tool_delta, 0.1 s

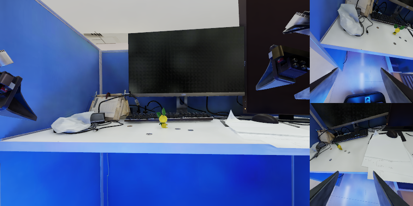R 234 -19 260, -11 36 93, 97 23 3, 75. L -264 34 253, 18 55 81, 97 -23 -5, 88. Camera 94, 0 0 100, 100 1 0

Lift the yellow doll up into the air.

R503483522505501495477
